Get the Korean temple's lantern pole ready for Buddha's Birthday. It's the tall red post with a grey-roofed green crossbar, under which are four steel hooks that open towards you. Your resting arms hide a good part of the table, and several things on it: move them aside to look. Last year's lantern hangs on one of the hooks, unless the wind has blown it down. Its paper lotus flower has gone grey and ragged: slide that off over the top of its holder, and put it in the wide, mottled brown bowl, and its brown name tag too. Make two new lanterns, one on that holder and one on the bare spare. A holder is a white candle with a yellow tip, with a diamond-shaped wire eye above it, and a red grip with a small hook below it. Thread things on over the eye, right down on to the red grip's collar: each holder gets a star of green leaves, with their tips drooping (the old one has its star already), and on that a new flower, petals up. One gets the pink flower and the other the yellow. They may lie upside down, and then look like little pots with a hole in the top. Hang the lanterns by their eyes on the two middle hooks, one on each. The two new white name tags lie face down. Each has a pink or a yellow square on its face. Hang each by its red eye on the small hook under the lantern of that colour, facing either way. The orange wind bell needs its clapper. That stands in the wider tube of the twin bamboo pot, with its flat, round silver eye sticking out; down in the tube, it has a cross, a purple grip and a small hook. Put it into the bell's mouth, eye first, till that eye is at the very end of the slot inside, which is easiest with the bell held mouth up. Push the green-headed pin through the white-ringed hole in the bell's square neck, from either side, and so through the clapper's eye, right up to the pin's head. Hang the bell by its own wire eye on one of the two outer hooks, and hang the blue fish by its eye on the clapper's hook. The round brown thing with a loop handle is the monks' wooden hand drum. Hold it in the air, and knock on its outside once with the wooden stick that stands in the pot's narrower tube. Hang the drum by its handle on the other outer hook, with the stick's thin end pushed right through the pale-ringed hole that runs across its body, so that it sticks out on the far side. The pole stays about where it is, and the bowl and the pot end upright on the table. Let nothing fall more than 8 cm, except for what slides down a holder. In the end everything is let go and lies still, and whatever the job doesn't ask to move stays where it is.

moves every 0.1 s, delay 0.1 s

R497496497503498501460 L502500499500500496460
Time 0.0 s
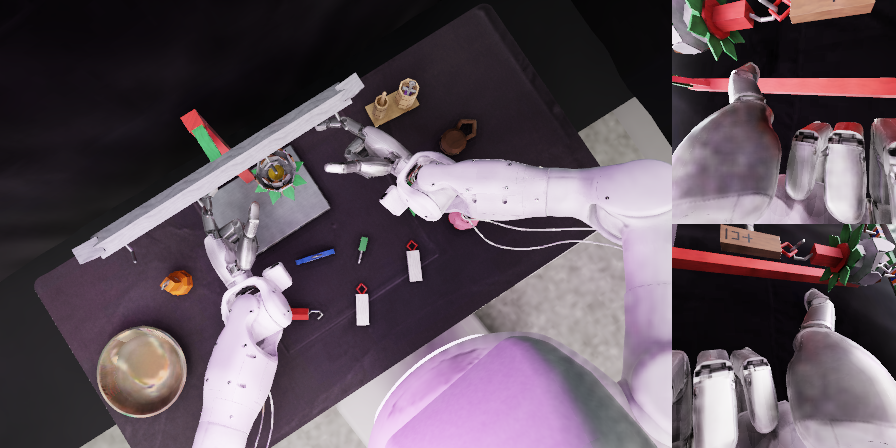C585 R493724296403499477519441421094e613683269 L457721276534488593426557534097e451683154

R494491494506495502460 L505501498500501493460
R493490493507494502470 L506502497500501492473
R494491493507494502485 L505501497500501492487e504511491
R494491493506494502500 L505501497500501492500e505512490
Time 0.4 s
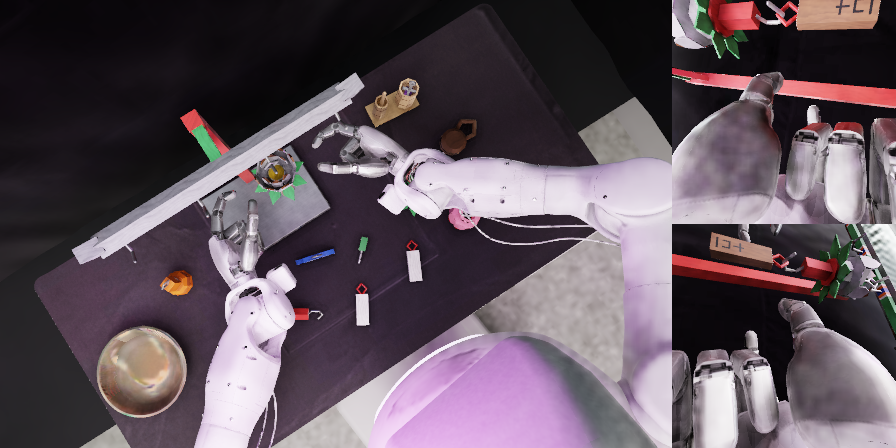C585 R490719293405499468528451418036e611682269 L459720275533483593434566535042e452685152

R493490494506495502500 L505502497500501491500
R493490493507495502500e498503499 L505501498500501490500
R494490493507494502500e499504498 L505501497500500491500
R494492494506494502500 L505501497500500491500
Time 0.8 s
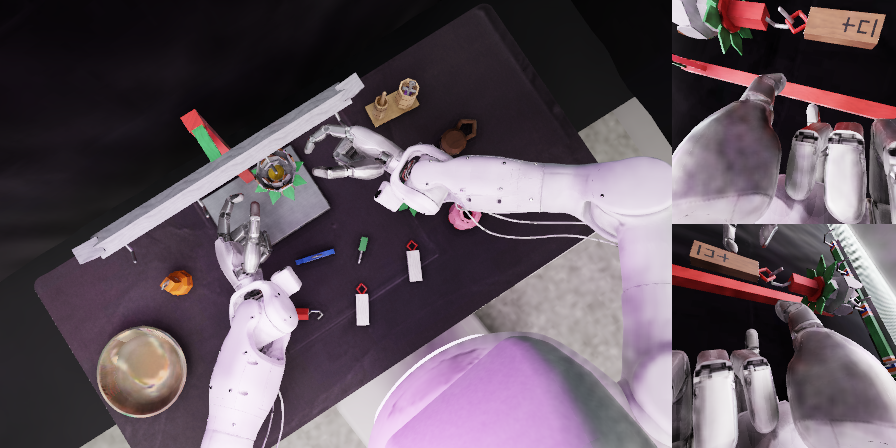C585 R488715291408500461536459416036e610682270 L461721274531479593443574536042e453688149

R493491493506495502500 L505501498500500490500e505510493
R493490492507495502500 L505501498500500490500e506510492
R494490493507494502500 L505502497500501491500
R494491494507494502500 L504501497501500491500
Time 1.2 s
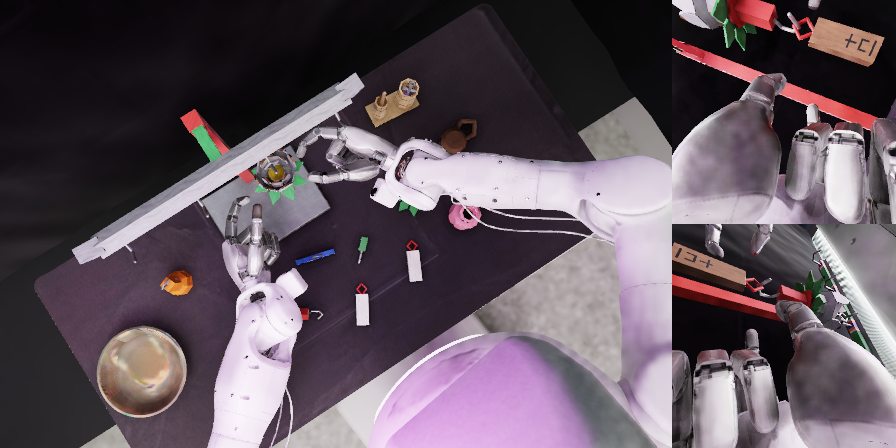C585 R485711288411501454544469416036e608682270 L463721273528475593454581536042e455690147

R493491493507494502500e496504499 L504501498500500491500
R493490493506494502500e497505498 L504500498500500491500
R494491493506495501500 L503500498500500491500
R497495496504497501500 L505501498500500487500
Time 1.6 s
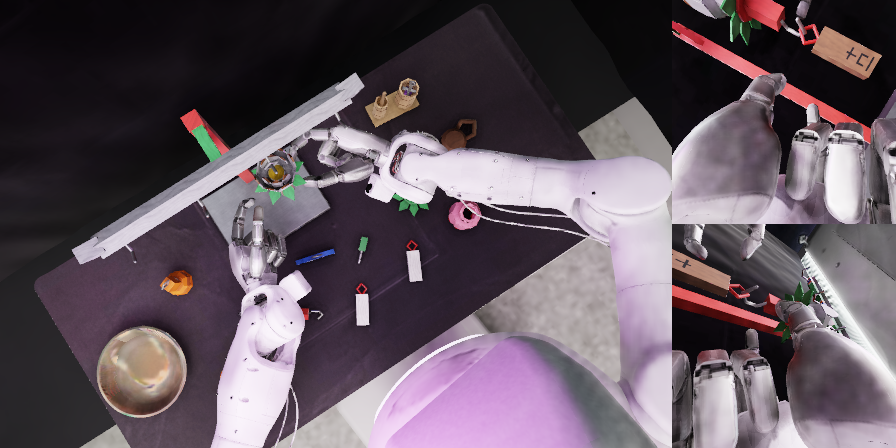C585 R482707285416504446552479417036e606682270 L464721272524471593466587536042e456692145

L506500497500499483500e506509493
L505500497500499483500e507509492
L505501497501499483500
Re503508496 L505500497501499482500
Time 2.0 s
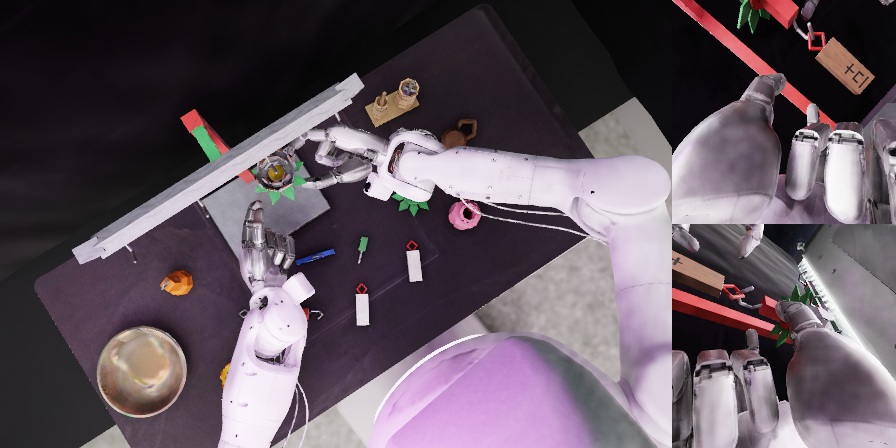C585 R482707285416504446553480417036e606682270 L466720271514465593489592537042e458694143

Re503509496 L505500498501499482500
L504500498501499483500
L504501498501499482500
L504501498501498482500
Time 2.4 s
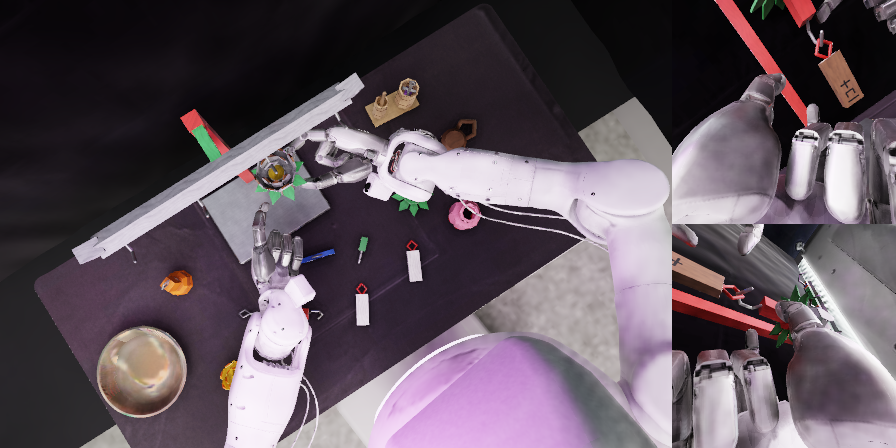C585 R482707285416504446553480417036e606684269 L467720270502461592514591538042e460697141

L504500498501498483500
L504500498502499483500
Re502506497 L504500499502499482500
Re502507496 L504500499502499482500
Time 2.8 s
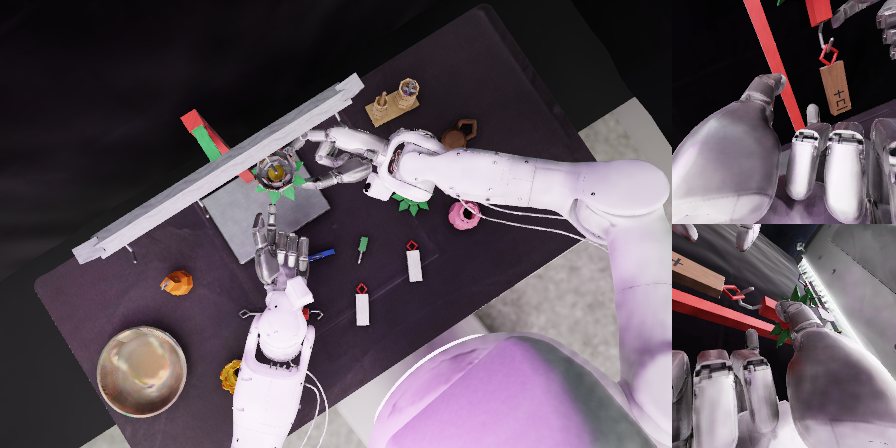C585 R482707285416504446553480417036e606685269 L469720269489461591537584541042e462700139

L504501499502499483500
L504501499502499483500
L504500500502499482500
L505501500503499483500
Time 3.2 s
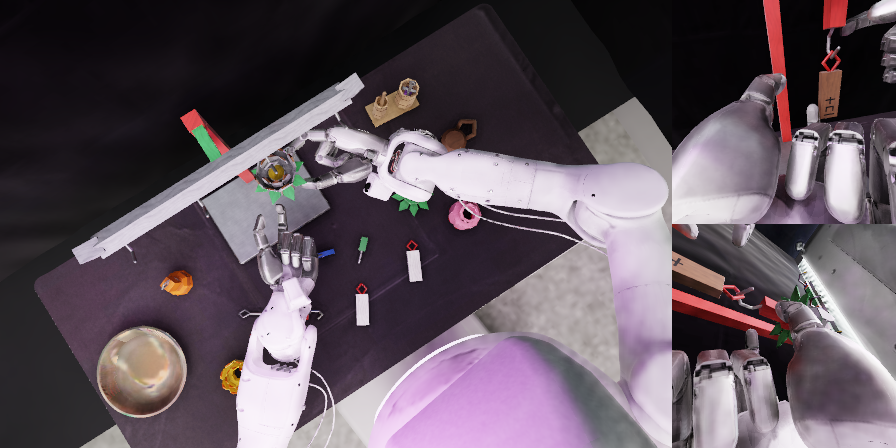C585 R482707285416504446553480417036e607686268 L470720269477463590557569544042e465702138

L505501500503499483500
L505501501503499482500
Re501506497 L506501501503499482500
Re502507496 L506502501503499483500
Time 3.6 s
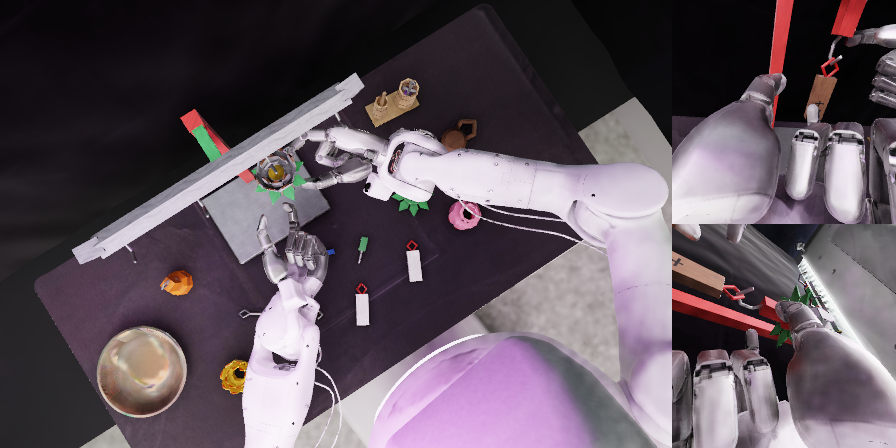C585 R482707285416504446553480417036e607686268 L472720269466466588573549548042e469706138

L506502502503499483500
L507501503502500484500
L507501503502500487500
L506501503502499489500
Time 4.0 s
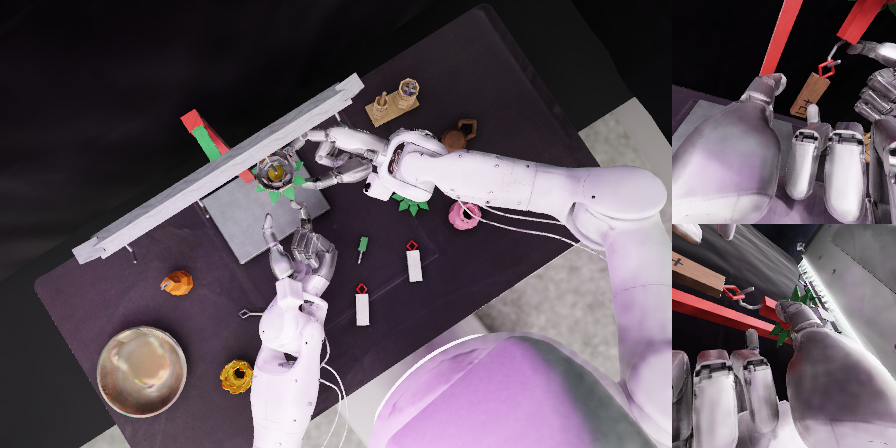C585 R482707285416504446553480417036e607688267 L474721271458472586582529550042e472708139

L505501503501499491500
L504501502501500493500
L504501502501500493500
L504501502501499494500
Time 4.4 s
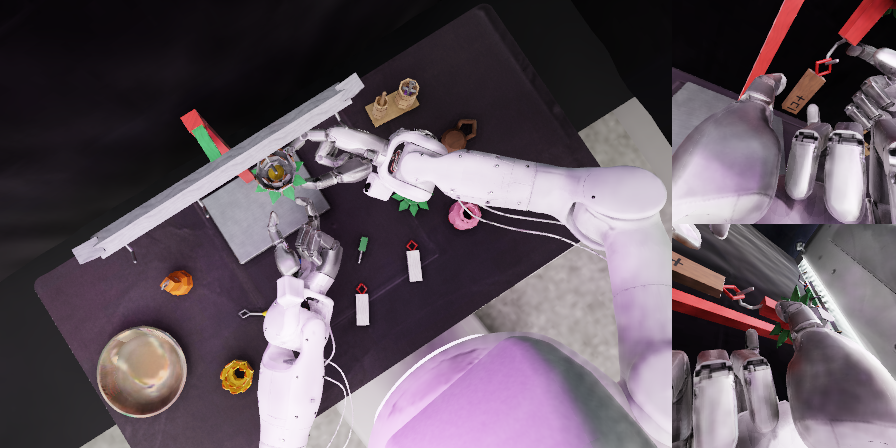C585 R482707285416504446553480417036e607688267 L476721272454476585584518551042e475710140

L504500502501499495500
Re501506497 L502500502501500495500
Re501506496 L502501502501500496500
L503501501500499496500
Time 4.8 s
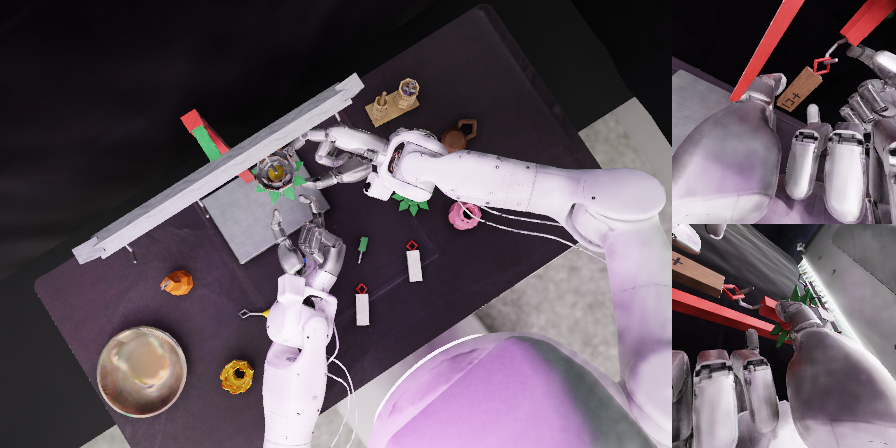C585 R482707285416504446553480417036e607689266 L477722273452478585585512551042e477711140

L503500501500499496500
L502500502501500496500
L502501502501500496500
L503501502500499496500
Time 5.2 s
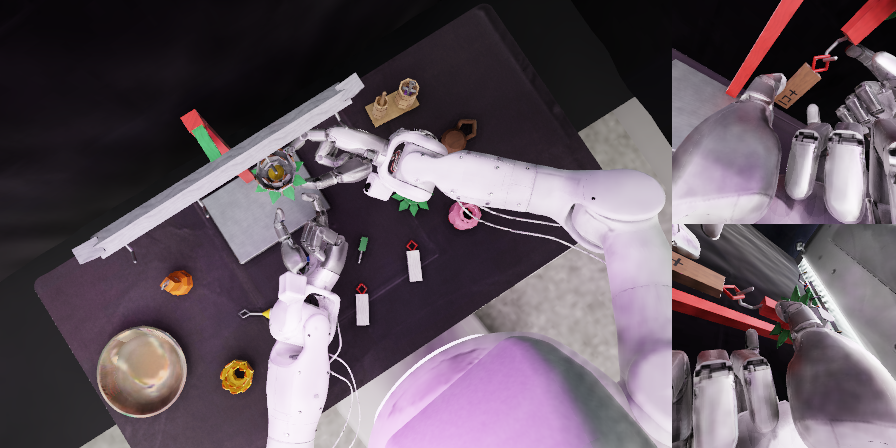C585 R482707285416504446553480417036e607689266 L478722273450480584585506552042e478712141

L503500502500499496500
L502500502501500496500
L502500501501500496500
L502500500
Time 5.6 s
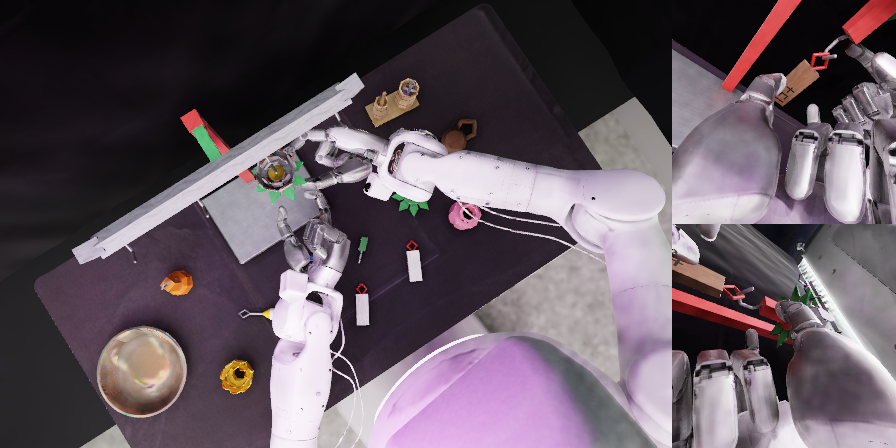C585 R482707285416504446553480417036e607689266 L479722274448483584585501552042e480713142

hold
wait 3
R497498498 L498502503
R494497497 L496503506
R493496497 L496501507
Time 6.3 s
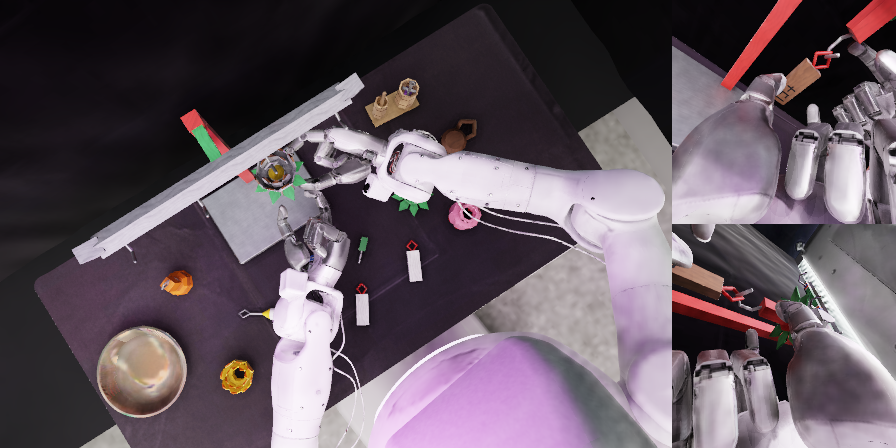C585 R481706284416504445553480418036e607689266 L478723275448483584585500553042e480713143

R494497498 L497501506
R495497498 L498502505
R498498499499501499500 L499501503
R498499499 L499500503
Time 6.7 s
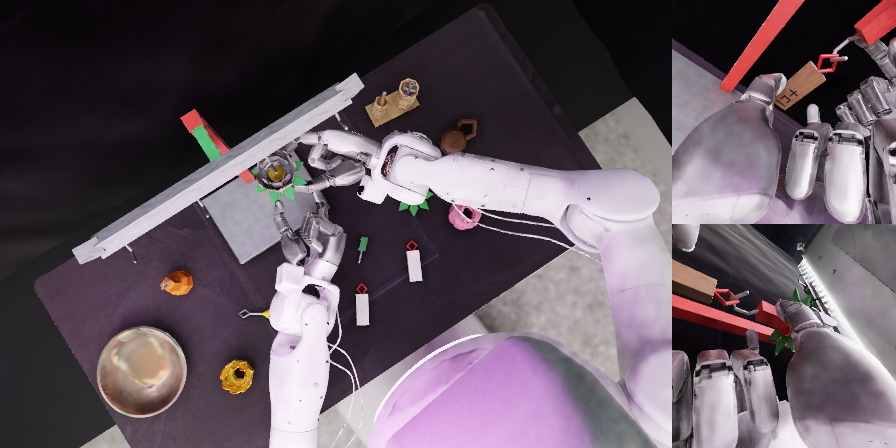C585 R479705283416504446552479417036e605689266 L477723277448483584585500553042e480713145

R497498499 L499501504
R496497499 L499501504
R496498499 L499501504
R497499499 L499501503
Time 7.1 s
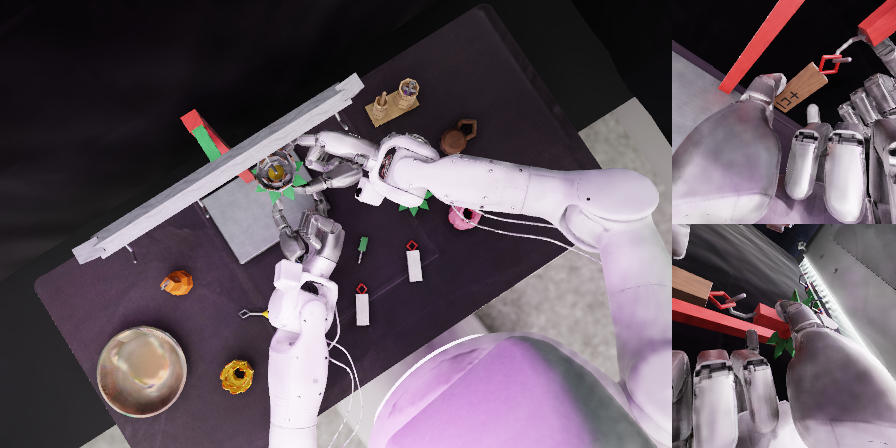C585 R478704282416504446552479417036e605689266 L476724279448483584585500553042e480713146

R498498499 L499501503
R498498499 L499501503
R498499500 L499500502
R498499500 L499500502
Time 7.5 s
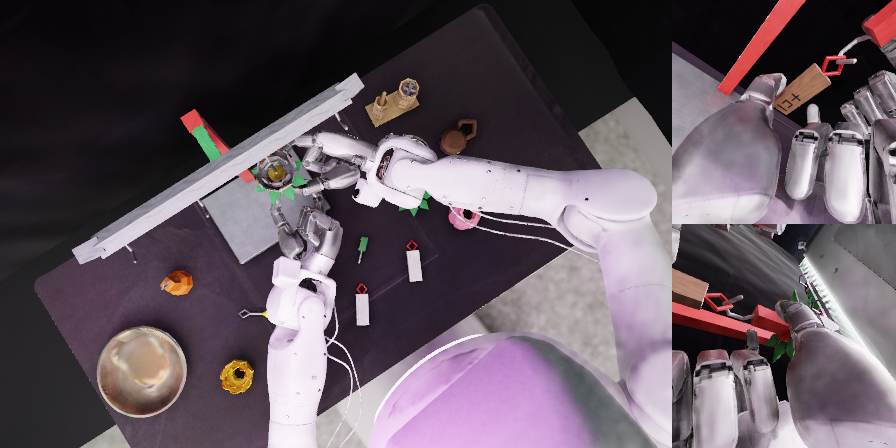C585 R477704282416504446552479417036e604689267 L475724280448483584585500553042e480713148

R497499499 L499501503
R497498499 L499501503
R498498499 L499500503
R498499499 L499500503
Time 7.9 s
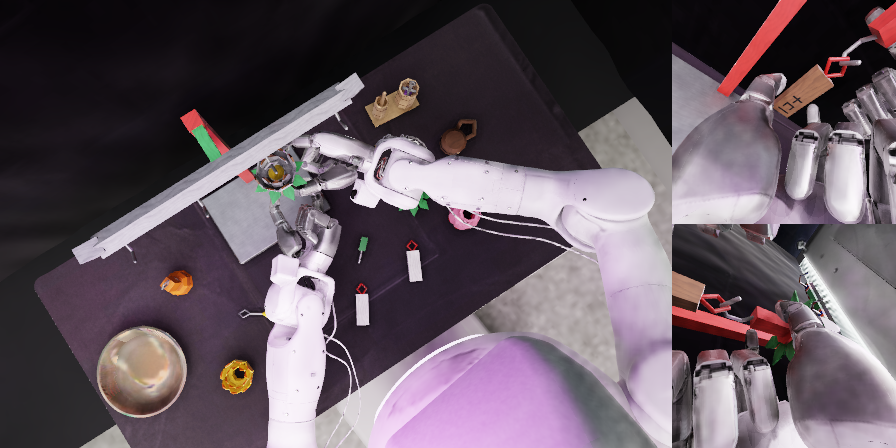C585 R476703281416504446552479417036e603689267 L475725281448483584585500553042e480713149

R497499499 L499501503
R497498499 L499501503
R498499500500500500488 L500500502500500500491
R500500500500500500488 L501500501500500500491
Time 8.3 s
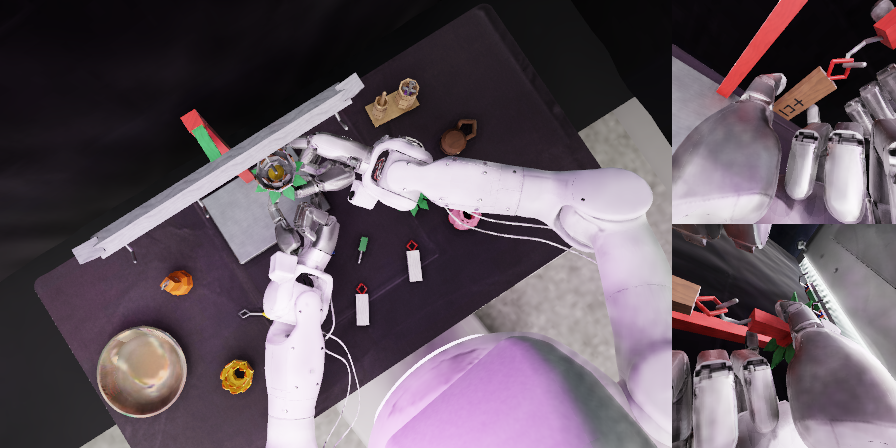C585 R475703281416504446552479417029e603689267 L474725282448483584585500553037e480713150

hold
hold
hold
hold
R500500501501500500476 L500500500500500500474
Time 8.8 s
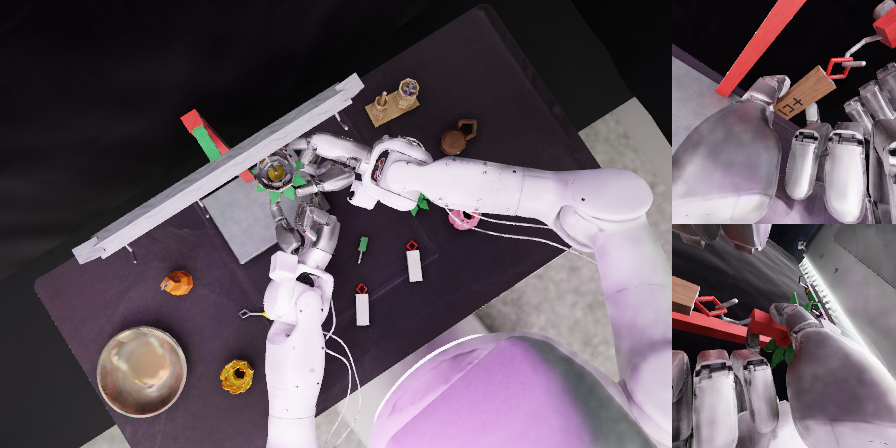C585 R475703281416504446552479417024e602689267 L474725282448483584585500553033e480713150

R500500501501500500476 L500500500500500500474
R500500500500500500489 L500500500500500500487
R500500500500500500489 L500500500500500500487
R500500500500500500489 L500500500500500500487
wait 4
L500498499
L500496499
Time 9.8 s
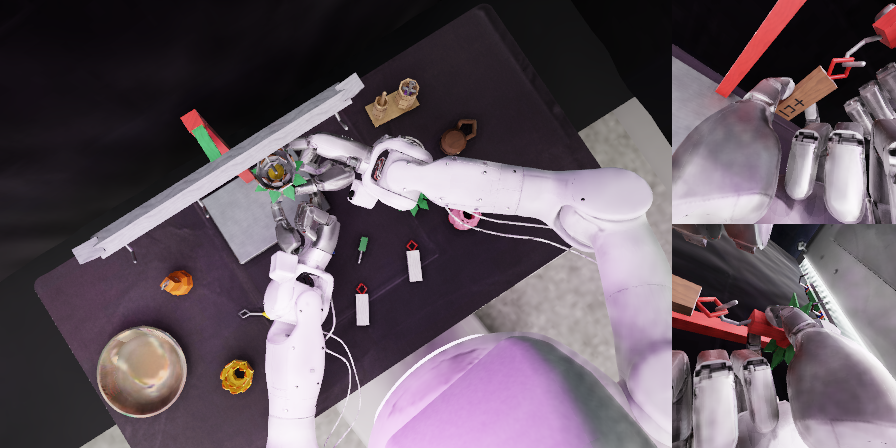C585 R475703281416504446552479417014e602689267 L474724282448483584585500553023e480713150

L501495498
L503495496
L503496495
L503497495
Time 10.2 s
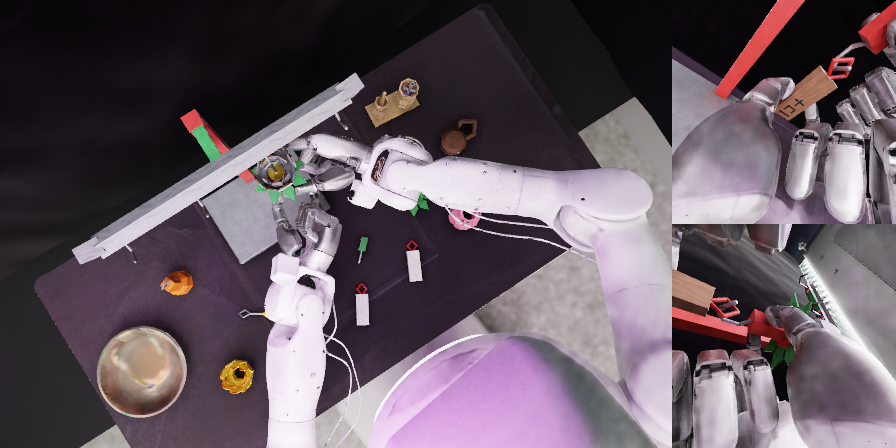C585 R475703281416504446552479417014e602689267 L475722281448483584585500553023e480713148

L503497494
L503497494
L504498493
L506498491
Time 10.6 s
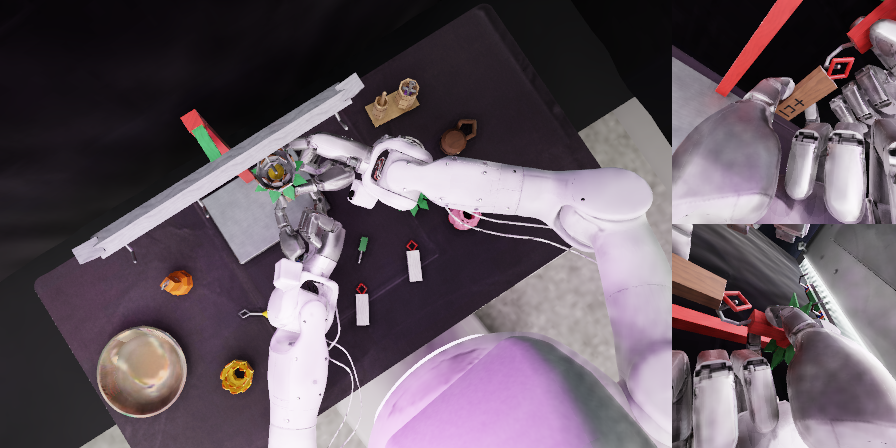C585 R475703281416504446552479417014e602689267 L477721278448483584585500553023e480713145

L506499489
L506500488500500501490
L506501487
L505501490
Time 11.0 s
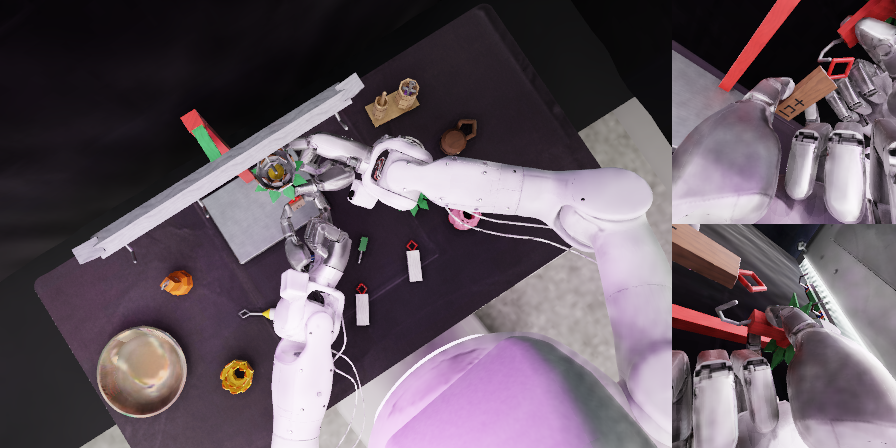C585 R475703281416504446552479417014e602689267 L480721273448482584585501553023e479713141

R500499500 L498500491498501505490
R500497500 L492498490498502509490
R500497500 L490498490498502510490
R500498500 L493499492498502508490
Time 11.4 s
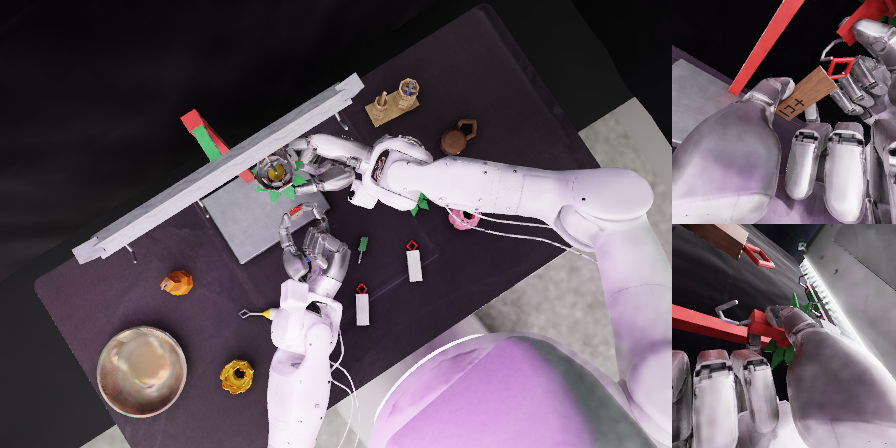C585 R475702281416505446552479417014e603689267 L478720269452479585585511551023e477711137

R500497499 L493499492499501508490
R501497499 L491499491499502510490
R501497499 L490499491498502510490
R501498499 L492499493499501508490
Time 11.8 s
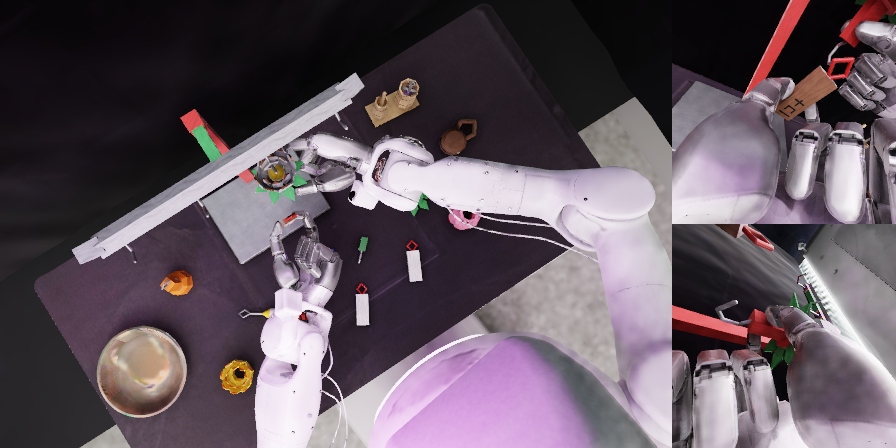C585 R475701280416505446552479417014e603688267 L474720265457475587584524548023e472708133

R501498498 L492500492499502509490
R502497498 L491499490499502510490
R502497498 L491499490499502511490
R501498499 L493500493500502508490
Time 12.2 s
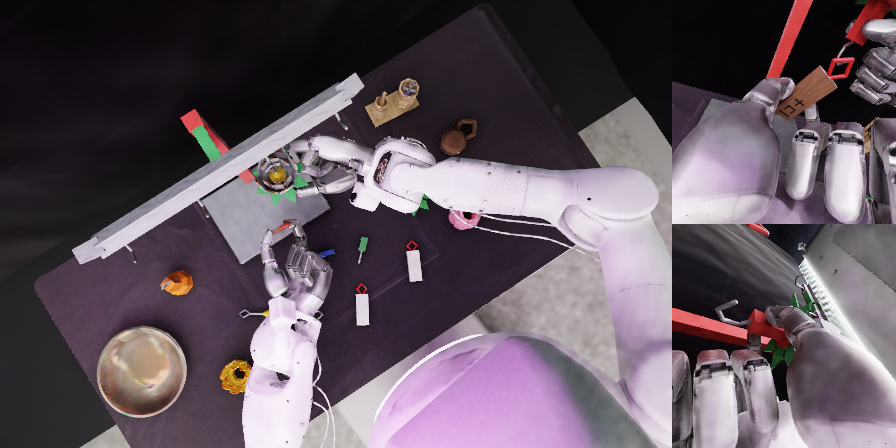C585 R476700279416505446552479417014e604688267 L471719261464470588580538545023e468704129

R501498498 L492500493500502508490
R502498497 L491500491500502510490
R502498497 L491500490500502511490
R501498498 L494500493500502508490
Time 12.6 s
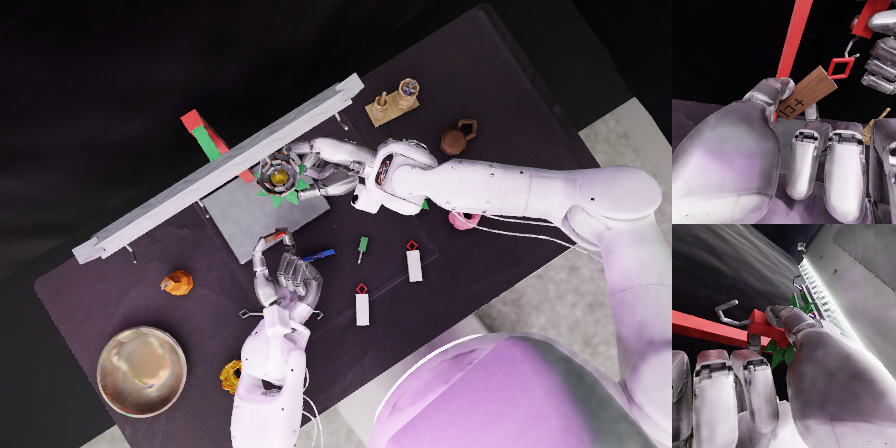C585 R476699278416504446552479417014e605688267 L468720258471466589576549543023e465700127

R502498498 L493500494500502508490
R503498497 L491500492500502510490
R502499496 L490500490501503511490
R501499497 L494500493501502507490
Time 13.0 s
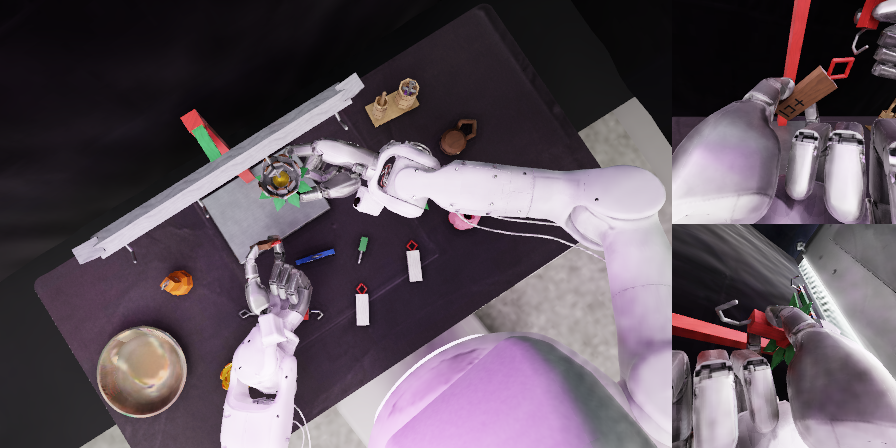C585 R477699277416504446552479417014e607688267 L464720254480462590569559541023e463697124

R503499495 L494501494500502508490
R506500492 L491502492500503511490
R506500491 L489501490501502511490
R504500494 L494500494501501507490
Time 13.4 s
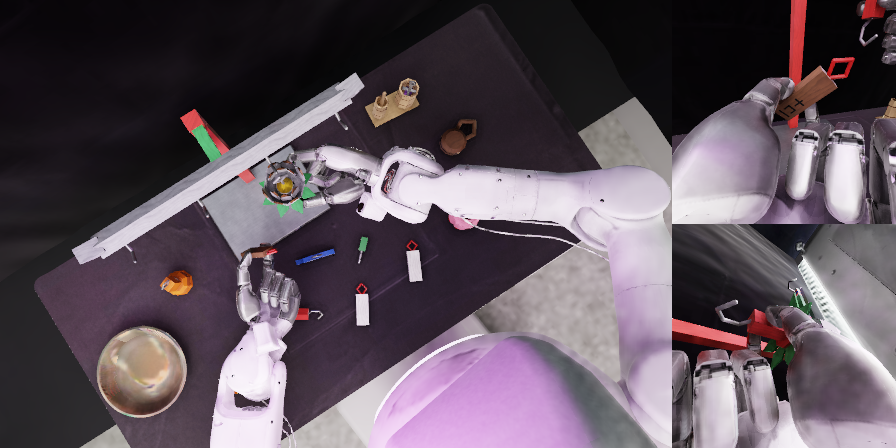C585 R479698274416504446552479417014e609688267 L461720251488459590561569539023e460693122

R503502493500498500490 L496501495500502506490
R503504489500496500490 L494502493500503509490
R504505488500496500490 L492502492500503510490
R504504489500497500490 L493501493500502508490
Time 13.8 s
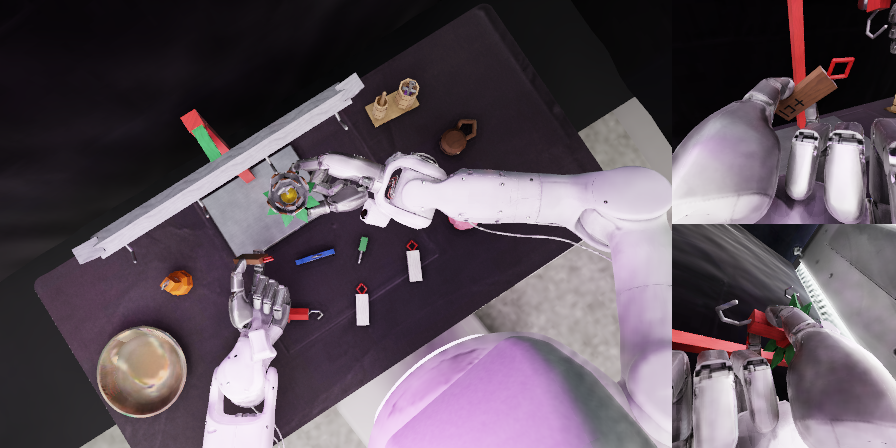C585 R481700270418504443555479419014e610688267 L459721248496458591554576537023e459690120

R502506489500495500490 L494501494501502507490
R500508489500493500490 L494501494501502507490
R500508489500493500490 L494501494500502507490
R500508489500493500490 L494501494500502507490
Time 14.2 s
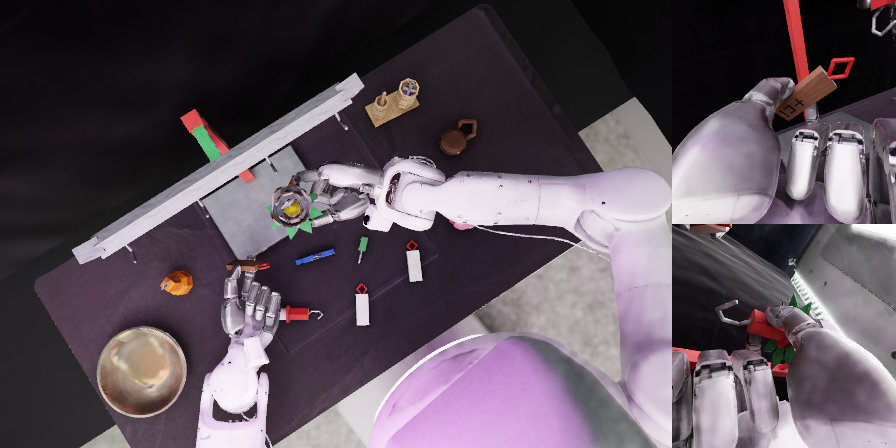C585 R481703265424504436562478425014e609689266 L456722246504457590546581536023e458688119

R500509489500493500490 L494501494500502507490
R500508489501493500490 L495502494500503507490
R500508489501493500490 L495502495501503507490
R500508489500493500490 L494501495501502508490
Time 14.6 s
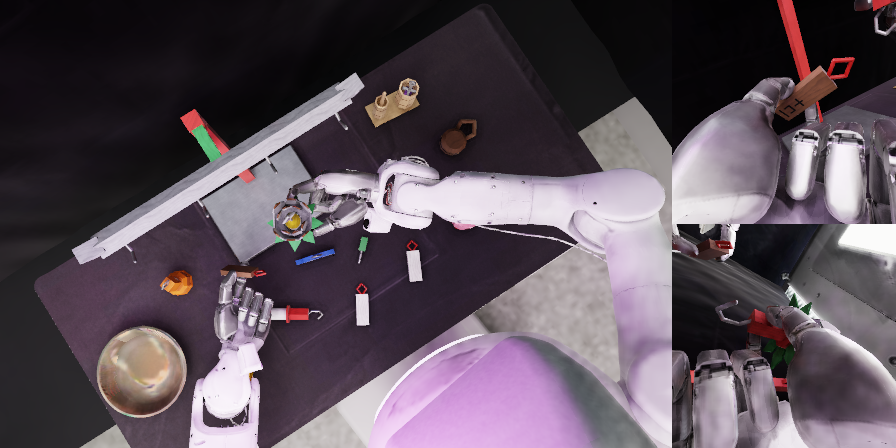C585 R481707260431505428570478432014e607689266 L454722243512458590538585535023e457686118

R500508489500493500490 L494501494500502508490
R500508490500493500490 L494501494500502507490
R500508489500493500490 L494501494500502507490
R500508489500493500490 L495502494500503507490
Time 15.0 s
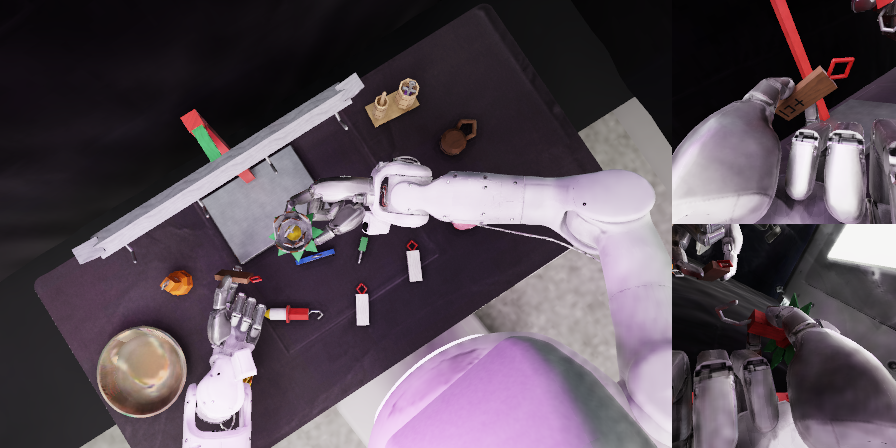C585 R482711256439505421576478439014e604690266 L452723240519459589529589534023e456684117

R500508489500493500490 L495502494500503507490
R499508489500493500490 L494501495500502507490
R499508489500493500490e493509494 L494501495500502507490
R500504494500496500490e498509494 L493502493500503509490
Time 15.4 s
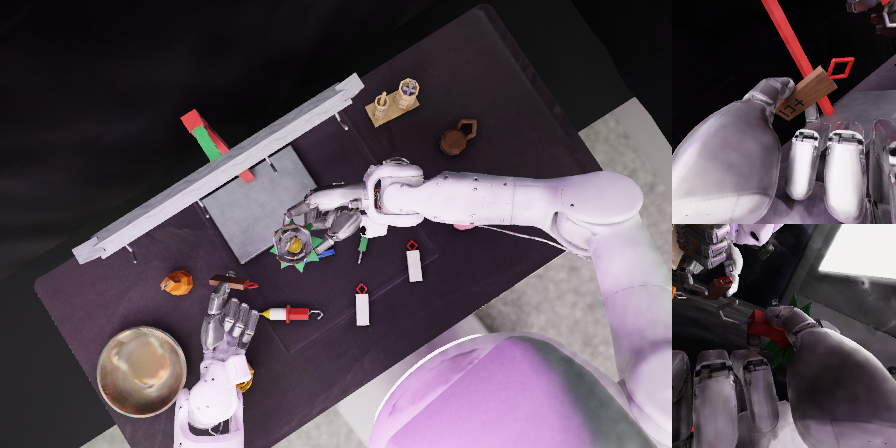C585 R481714251448505415582478448014e601692265 L449724238527462589520592533023e455682117

L491503491499504511490
L490503490499504511490
L491503490500505511490
L491503491499505512490
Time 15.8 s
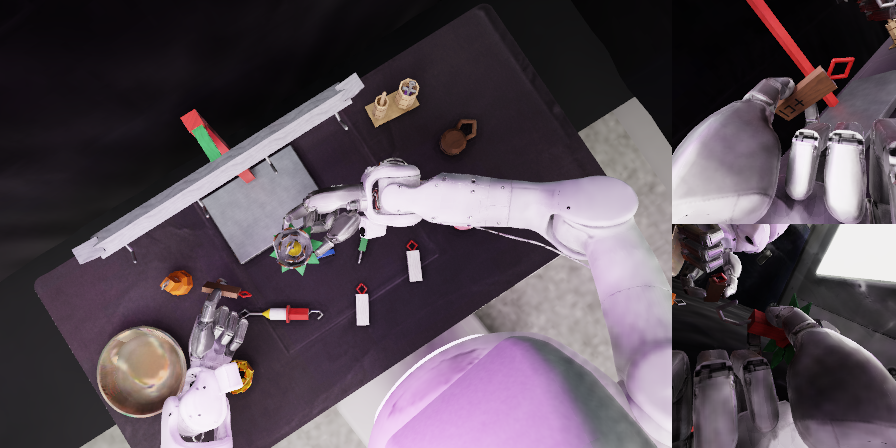C585 R481715251448505415583478448014e601694264 L446726234539468587506595532023e454679116

L491503491499504512490
Re502507495 L491503491499504511490
Re502508494 L490503491498505511490
L490503490498505511490
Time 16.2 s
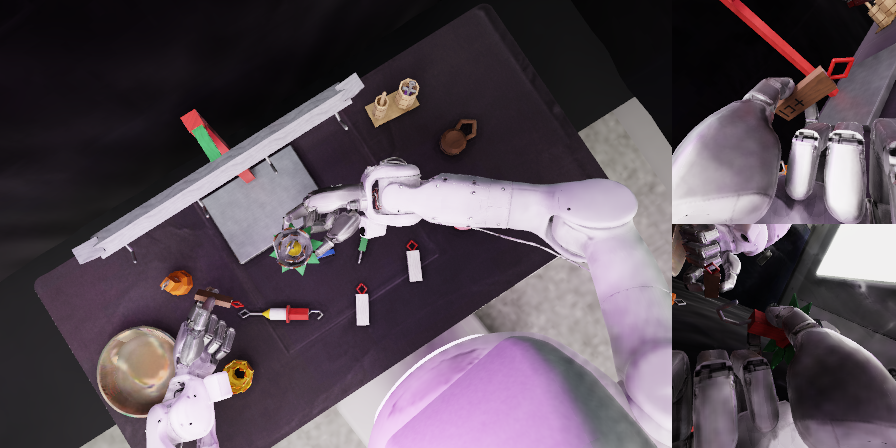C585 R482715251448505415583478448014e601695263 L442728230550479584491595529023e453677115

L491503490498505511490
L491503491498505512490
L491503491498505511490
L495502495499502506490
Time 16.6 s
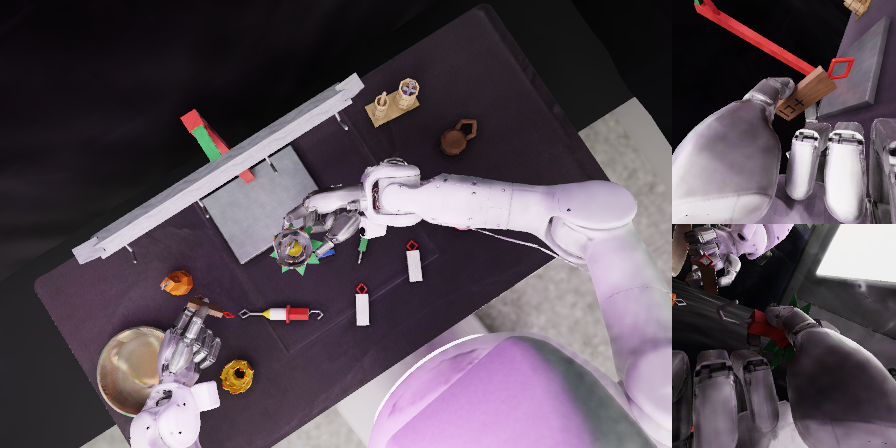C585 R482715251448505415583478448014e601696262 L438729225559491580477593528023e452674115

L494502495499502506490
Re501506495 L492503491497505510490
Re501507495 L491503491497505511490
L491503491497505511490
